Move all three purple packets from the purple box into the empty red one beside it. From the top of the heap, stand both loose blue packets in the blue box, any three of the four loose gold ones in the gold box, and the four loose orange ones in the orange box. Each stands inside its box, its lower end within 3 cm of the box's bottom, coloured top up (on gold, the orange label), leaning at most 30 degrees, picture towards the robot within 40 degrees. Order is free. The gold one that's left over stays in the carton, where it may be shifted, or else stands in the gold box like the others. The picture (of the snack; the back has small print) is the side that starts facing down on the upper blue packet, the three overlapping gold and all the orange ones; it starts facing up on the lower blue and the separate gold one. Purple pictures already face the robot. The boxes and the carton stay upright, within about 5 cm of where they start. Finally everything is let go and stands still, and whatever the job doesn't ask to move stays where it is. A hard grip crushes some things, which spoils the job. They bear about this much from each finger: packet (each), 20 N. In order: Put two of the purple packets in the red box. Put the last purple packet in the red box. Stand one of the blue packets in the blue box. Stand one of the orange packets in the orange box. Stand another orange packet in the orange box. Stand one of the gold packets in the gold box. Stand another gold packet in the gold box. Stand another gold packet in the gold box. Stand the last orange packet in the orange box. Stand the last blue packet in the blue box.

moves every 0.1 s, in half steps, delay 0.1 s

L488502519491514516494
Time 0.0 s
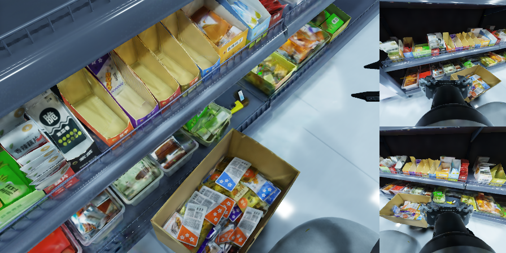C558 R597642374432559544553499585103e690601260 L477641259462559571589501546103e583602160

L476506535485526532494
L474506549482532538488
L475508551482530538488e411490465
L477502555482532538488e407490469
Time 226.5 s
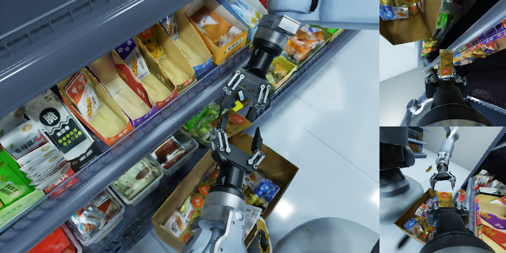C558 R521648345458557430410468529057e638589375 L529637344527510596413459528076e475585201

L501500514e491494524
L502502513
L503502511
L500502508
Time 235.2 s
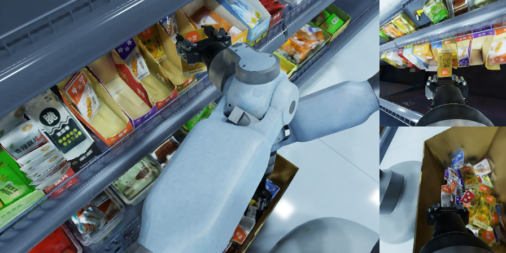C558 R544730313498588453426531560036e622615356 L499612385467535588407507463056e476591241

hold
hold
R500498500
R501496501
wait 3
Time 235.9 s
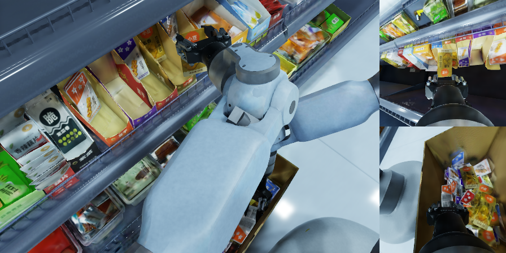C558 R544730313498588453426531560036e622615356 L499612385467535588407507463056e476591241

hold
R496502504501500501500
R492504506502500504500
R492502506
R492504506503500503500
R490506508
R490506508
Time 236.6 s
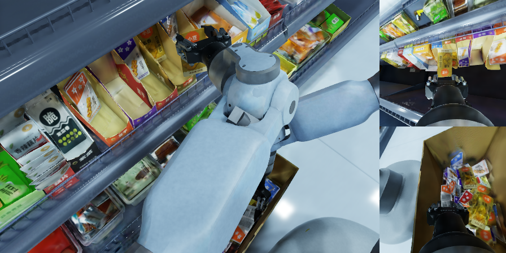C558 R543730314497589455426528560036e622615356 L499612385467535588407507463056e476591241

R489504506502500504500
R490504508
R490504508
R489506509503502503500
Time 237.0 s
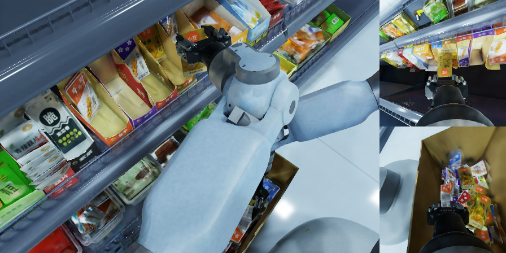C558 R541731315496589455425527560036e621615356 L499612385467535588407507463056e476591241

R500500500500500500500
R500500500
hold
hold
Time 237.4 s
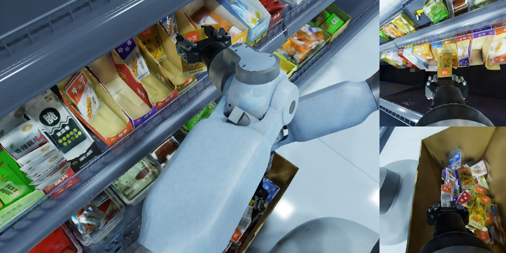C558 R541731315496589455425527560036e621615356 L499612385467535588407507463056e476591241

R499500499
R500500497
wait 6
R499498501507502507500
R494494503512502514500
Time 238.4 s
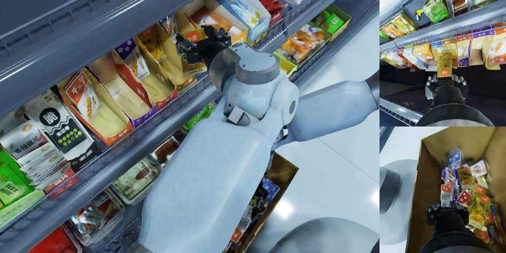C558 R541731315495590456425525561036e621615356 L499612385467535588407507463056e476591241

R494488503509500511500
R493486505505500507500
R487488505505500507500
R488492510506500505500
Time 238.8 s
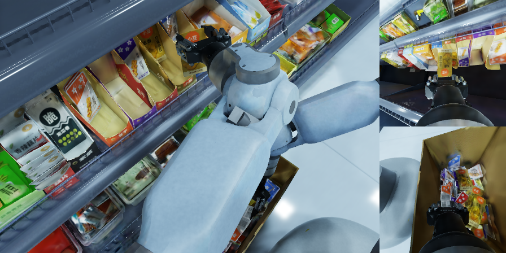C558 R540730316488591461424517562036e626615357 L499612385467535588407507463056e476591241

R492492506504500504500
R490492508503500506500
R488494510503500506500
R489494509505500507500
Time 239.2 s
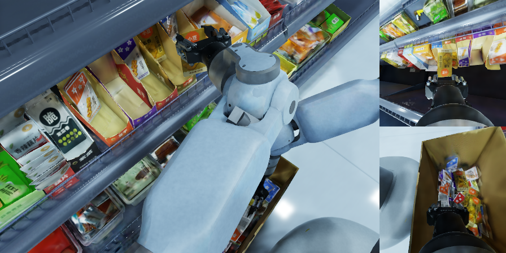C558 R538728318485592464423512563036e627614357 L499612385467535588407507463056e476591241

R488494508506500505500
R489494509504500504500
R488494508503500506500
R486492509503500506500
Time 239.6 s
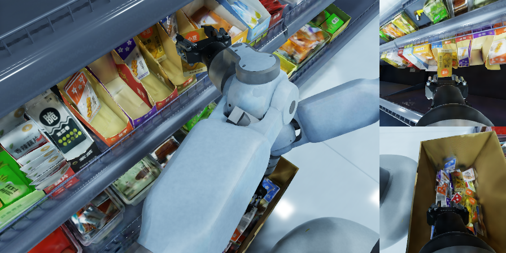C558 R535727319482593467423507563036e628614357 L499612385467535588407507463056e476591241

R488496510503500506500
R488496510504500504500
R491500510504502504500
R490498508
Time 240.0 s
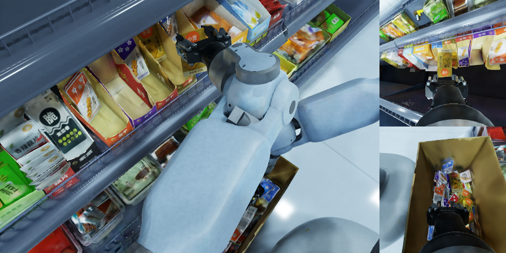C558 R532726321478593469422503563036e628614357 L499612385467535588407507463056e476591241

R492498509503500503500
R492500509503500503500
R495500506
R496502504
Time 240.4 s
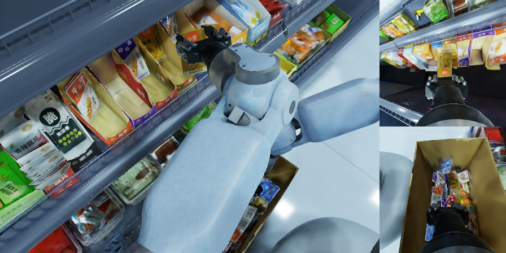C558 R531726322477593471423500563036e628614357 L499612385467535588407507463056e476591241

R496504504
R495506506
R500500500
R500500500
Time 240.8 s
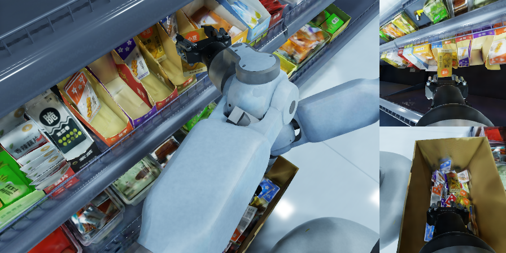C558 R531727322476593471423500563036e628614357 L499612385467535588407507463056e476591241

hold
hold
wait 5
L478500521507520493500
L459500542513538482500
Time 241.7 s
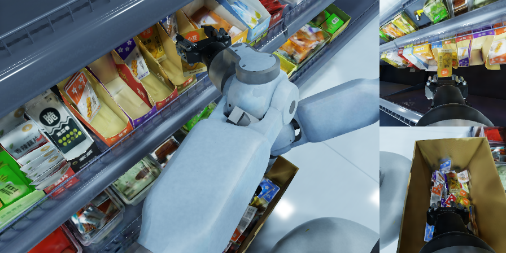C558 R531727322476593471423500563036e628614357 L500612386472535589406509467056e475591240

L425508535509526487500
L436512531505518491500
L464520524503510494500
L461524516
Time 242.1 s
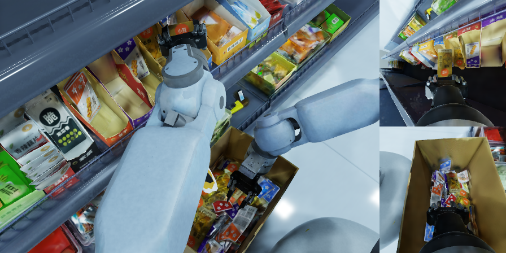C558 R531727322476593471423500563036e628614357 L492613393493531595403519487056e473587234

L475524510
L482526505
L480530507500500503500
L483530509499500504500
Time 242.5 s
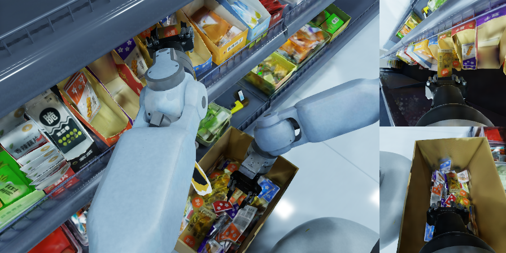C558 R531727322476593471423500563036e628614357 L487617395493530595403519487056e473588235

L479536526495484509500
L471536541491468513500
L481532550491460513500
L473530548489456512500e554538601
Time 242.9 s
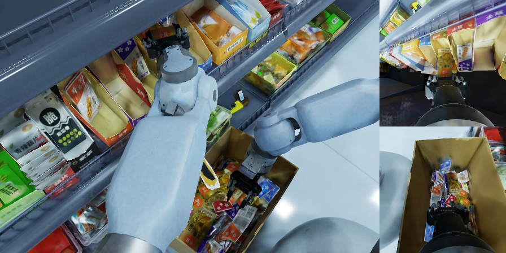C558 R531727322476593471423500563036e628614357 L481623401476533591405511471056e477591244

L473528538490458508500e557534592
L473524530492460503500
L470520524493462505500
L471518525493462505500
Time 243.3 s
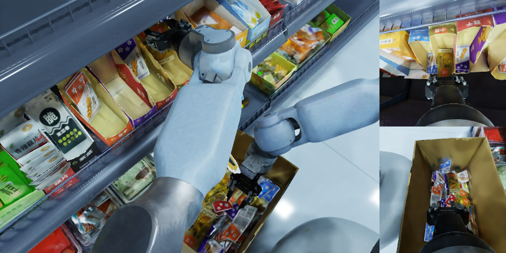C558 R531727322476593471423500563036e628614357 L476628408448536578417503444056e487596262

L479512514496478502500
L489502506499494501500
L487500496
L496500499
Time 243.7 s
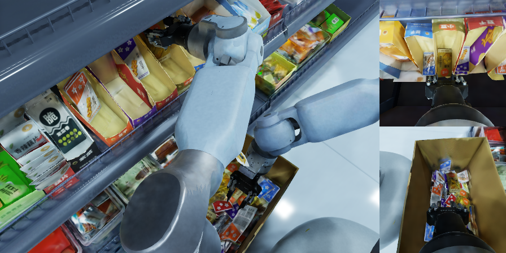C558 R531727322476593471423500563036e628614357 L473630411439537570425501434056e494597271

hold
hold
L497504500
L499510499
L499514499
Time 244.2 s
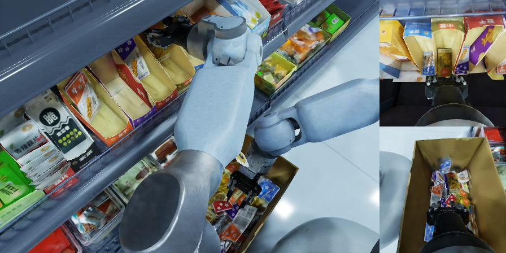C558 R531727322476593471423500563036e628614357 L473630411439537570425501434056e494597271

L500514500
L500514500
L501514499
L503516500e497492503
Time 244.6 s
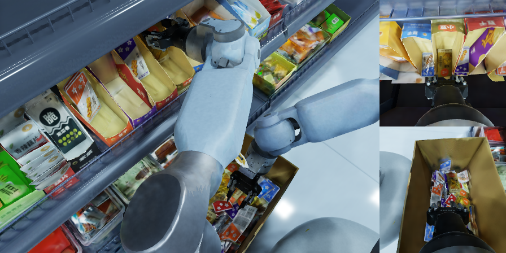C558 R531727322476593471423500563036e628614357 L472631411438537570425501434056e494597271

L503514500e496490504
L500500500
L500500500
hold
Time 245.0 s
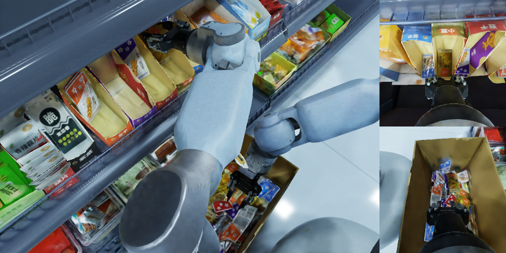C558 R531727322476593471423500563036e628614357 L473633411438537570425501434056e494596272

hold
hold
L500502500500500500515
L500502500500500500515
L500502500500500500512
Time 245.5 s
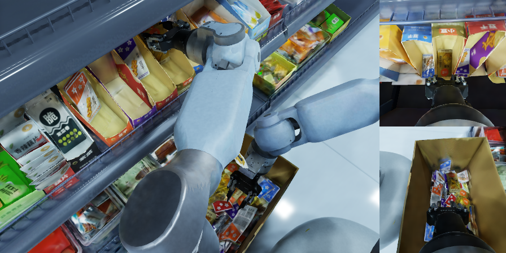C558 R531727322476593471423500563036e628614357 L473633411438537570425501434062e494596272

hold
hold
hold
hold
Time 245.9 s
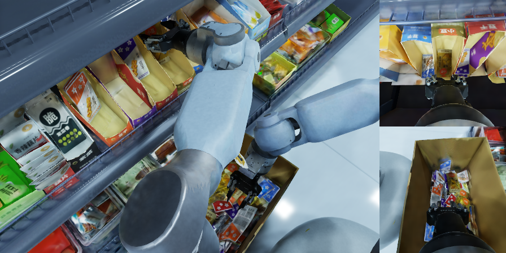C558 R531727322476593471423500563036e628614357 L473633411438537570425501434070e493596272

L499490501
L497482503
L496476504
L495472506
L509474487
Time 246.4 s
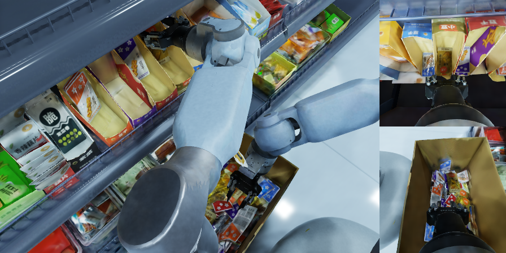C558 R531727322476593471423500563036e628614357 L472631412439537570425501434070e493595272

L525476469
L546482455
L556490448e483504471
L554492452e485504475
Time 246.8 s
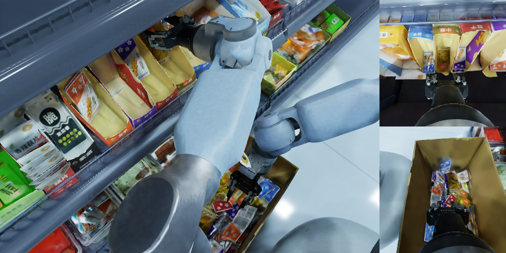C558 R531727322476593471423500563036e628614357 L477626405438537569426501433070e491596269

L552490452
L551488449
L553492448
L556488448
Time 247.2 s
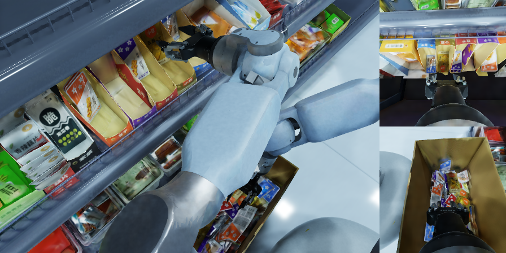C558 R531727322476593471423500563036e628614357 L486625395438537569426500433070e488597264

L554486446
L552484452
L534490469e508522485
L526492475e511524485
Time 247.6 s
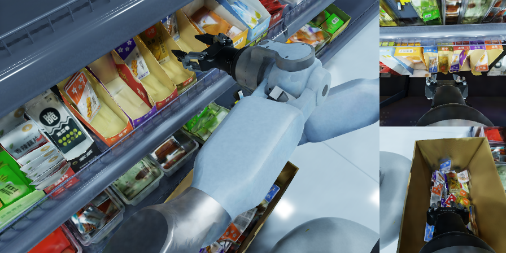C558 R531727322476593471423500563036e628614357 L496622386438536570425501434070e488599260

L523494472
L524490476
L519490479
L513494482e512522490
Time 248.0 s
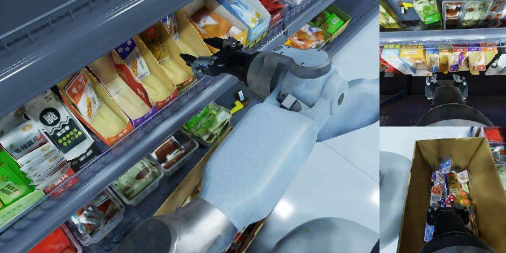C558 R531727322476593471423500563036e628614357 L500621381438537570425501434070e490603258

L513496485e516526488
L512500487
L512494490
L509494490
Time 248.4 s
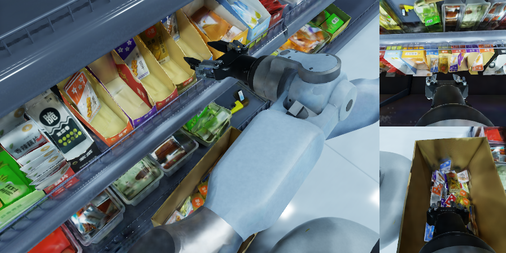C558 R531727322476593471423500563036e628614357 L502620378438537570425501434070e492606256

L508494491e515522492
L508496491e519526491
L508500494
L504498498
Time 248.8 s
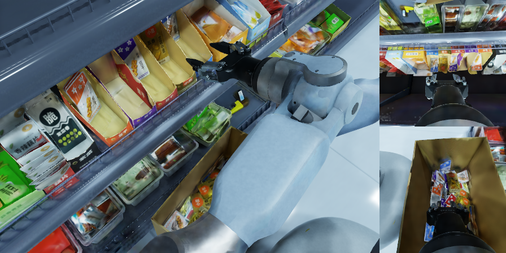C558 R531727322476593471423500563036e628614357 L503620377438537570425500434070e493609255

hold
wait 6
R514498494492500490500
R529498486485500481500
R526496489483500480500
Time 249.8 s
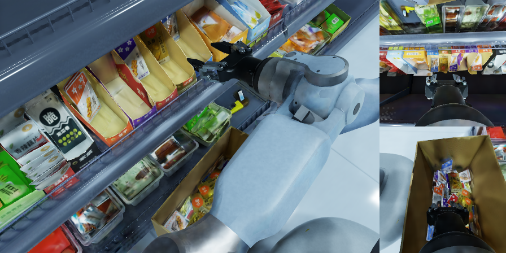C558 R533727321481593467423506563036e627614357 L504620377438537570425501434070e494609255

R524498492486500482500
R520498493491500486500
R510500498495500493500
R508498497494500495500
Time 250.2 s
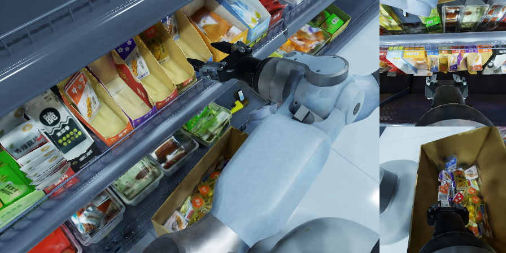C558 R538727319491591459424520562036e623613358 L504620377438537570425501434070e494609255

R510498495493500493500
R510498495494500492500
R510498495494500492500
R510498495494500492500
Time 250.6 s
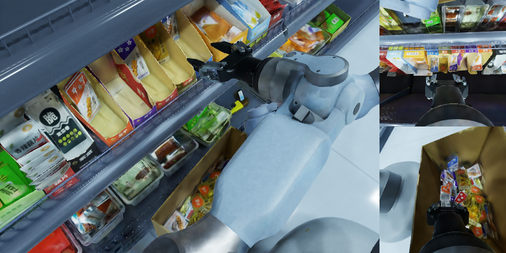C558 R540726317495589455425527561036e622613358 L504620377438537570425501434070e494609255

R508498497495500493500
R504498498
hold
hold
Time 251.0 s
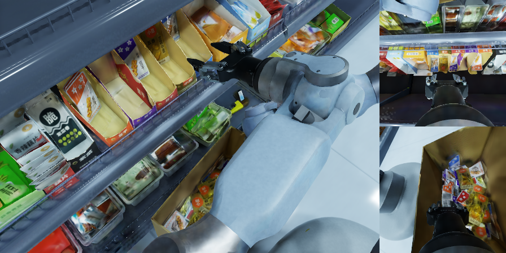C558 R541726317498588453426531560036e620613358 L504620377438537570425501434070e494609255

hold
R500504497
R500508494
R500510492
R501510490
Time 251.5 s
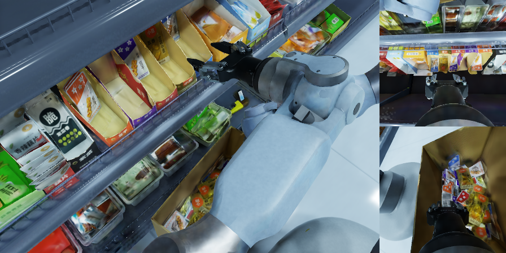C558 R541727317499588453426531560036e620614357 L504620377438537570425501434070e494609255

R502512491
R501510493
R501512493
R502514491
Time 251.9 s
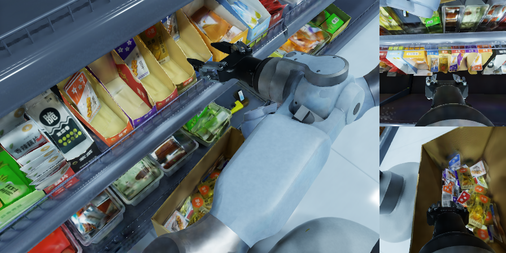C558 R541728316498588453426531560036e619614356 L504620377438537570425501434070e494609255

R504512493
R503510494
R501512493
R501510493
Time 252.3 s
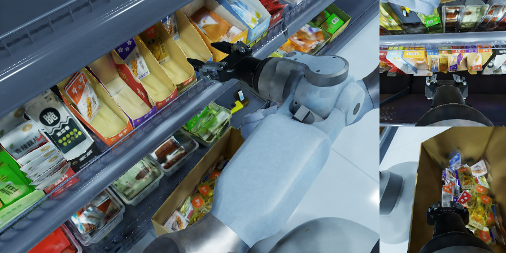C558 R541730315498588453426531560036e619615356 L504620377438537570425501434070e494609255

R502512491
R501512493
R501510493
R500500500
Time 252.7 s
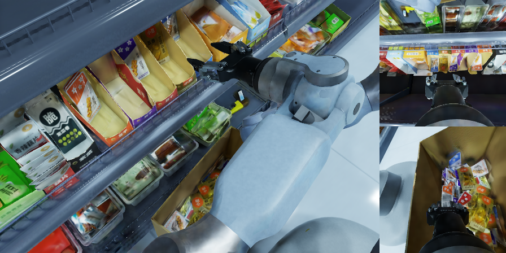C558 R541732314498588453426531560036e618616355 L504620377438537570425501434070e494609255

R500500500
hold
hold
R500500500
R501498501
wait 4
R497500503503500503500
R495502506505500507500
R493502505505500507500
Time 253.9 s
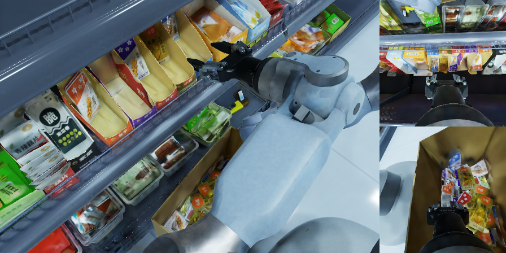C558 R540732314498589454426529560036e618616355 L504620377438537570425501434070e494609255

R494504503503500506500
R490504505503500506500
R500500500500500500500
hold
